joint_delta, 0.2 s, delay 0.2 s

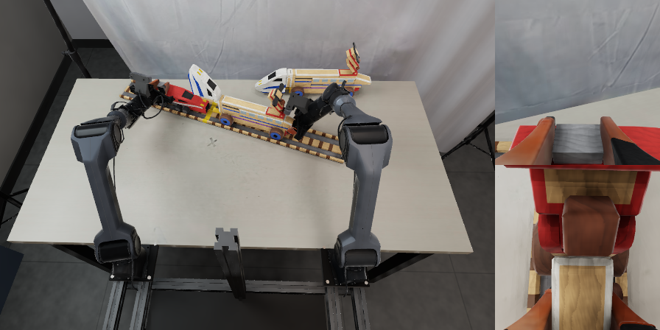R joints -4 127 -89 37 53 -89, 456 -170 56, 16 47 -87, 95 -32 0, 31. L joints 8 136 -85 48 -39 -33, 614 306 95, 92 -31 -26, -32 -95 -1, 34. Camera -192 -49 903, 50 3 -86, 3 -100 -2

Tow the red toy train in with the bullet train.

R473487532508500463486 L495498507495497506487
